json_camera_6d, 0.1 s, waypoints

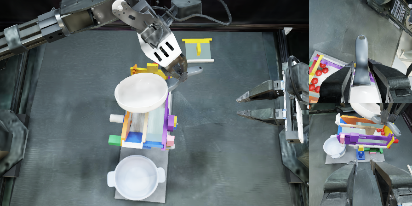R 180 8 594, -86 8 50, 11 -94 34, 20. L 57 -65 646, 57 48 67, 36 58 -73, 22. Camera 868, -1 -35 -94
{"right": {"position": [0.180, 0.008, 0.594], "rotation": [-0.492, -0.344, -0.800, 0.107, -0.936, 0.336], "gripper": 0.020}, "left": {"position": [0.057, -0.065, 0.646], "rotation": [0.741, -0.654, -0.156, 0.359, 0.582, -0.730], "gripper": 0.022}}

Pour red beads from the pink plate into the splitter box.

{"right": {"position": [0.179, 0.007, 0.595], "rotation": [-0.493, -0.344, -0.799, 0.101, -0.935, 0.341], "gripper": 0.021}, "left": {"position": [-0.004, -0.113, 0.653], "rotation": [0.640, -0.757, -0.134, 0.531, 0.562, -0.634], "gripper": 0.000}}
